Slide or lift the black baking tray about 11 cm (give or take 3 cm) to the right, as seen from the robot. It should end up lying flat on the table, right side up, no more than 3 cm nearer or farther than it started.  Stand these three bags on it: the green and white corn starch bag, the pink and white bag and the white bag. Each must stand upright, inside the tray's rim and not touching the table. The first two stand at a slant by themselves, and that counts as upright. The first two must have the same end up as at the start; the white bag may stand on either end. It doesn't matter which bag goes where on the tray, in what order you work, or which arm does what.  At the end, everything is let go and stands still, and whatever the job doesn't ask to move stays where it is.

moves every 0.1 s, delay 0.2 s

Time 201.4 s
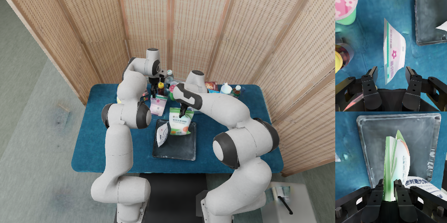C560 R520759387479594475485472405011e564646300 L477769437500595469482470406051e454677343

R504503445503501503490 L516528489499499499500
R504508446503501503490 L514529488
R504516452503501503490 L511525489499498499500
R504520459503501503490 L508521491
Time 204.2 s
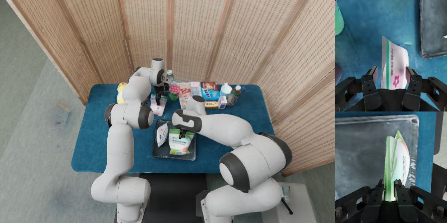C560 R520772358477595477484473405011e565640284 L484783432501594467483467407051e456679345

R502499497
R502499499
R501499500
hold
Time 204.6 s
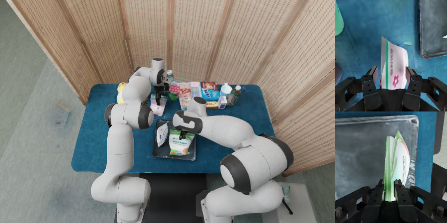C560 R520772357476595478485474405011e565639283 L485783431501594467483467407051e456679344

hold
R500500501500500500540 L500500500499501500460
R500499501500501500540 L500500500499501500460
R500499501500501500540 L500500500499501500460
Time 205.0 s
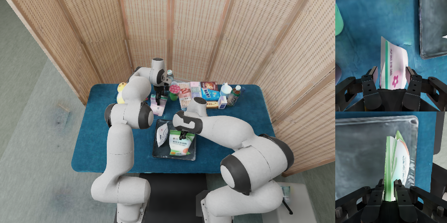C560 R520772357476595478485474405011e565639282 L485783431501594467483467407049e456679344

R500500501500500500540 L500500500499501500461
R501501500500500500531 L500500500499501500469
R501502500499500500522 L500500500499501500478
R501503500499500500513 L500501500499501500486
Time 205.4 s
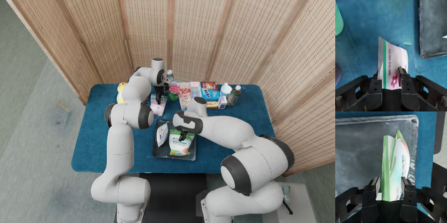C560 R520772357476595479485475405043e566639282 L485783431501594467483467407018e456679344

R501503500 L499501500499501500488
R501503500 L499501501500500500489
R501503500 L500501501500500500489
R501503500
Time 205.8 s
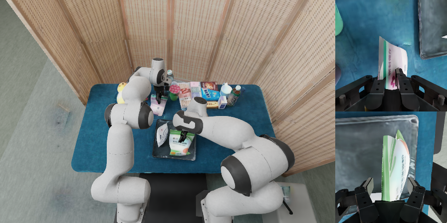C560 R520772357476595479484474405061e566639282 L485783431501594466483467407011e456679344

R501502500
R500502500
R500502501
hold
R502495503 L500494502
R503489505 L500487503
R507473510 L500475504
R510458514 L501464505
R515449517 L501462505
R519446518 L501464504
R518459513 L501474502
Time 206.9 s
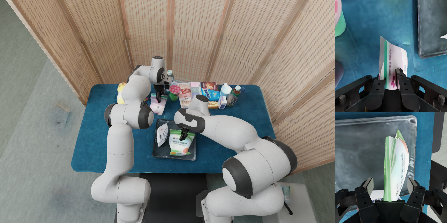C560 R521766359474594479484474405061e567638279 L485779432501594466483467407011e456678344

R525468509499499497500 L501484500
R532475506499499497500 L501491499
R542482503498499497500 L502494498
R550485501498499497500 L502494498
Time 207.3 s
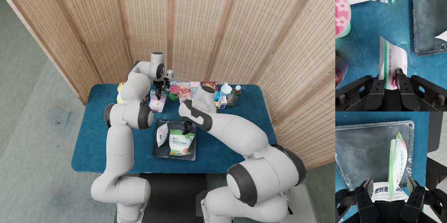C560 R526754363473594480484475404061e569637273 L484772433501594467483468407011e456677343

R548488499498499497500 L502494499
R550489498499499497500 L501494499
R550490496499499497500 L501494499
R550491494499499497500 L501494499
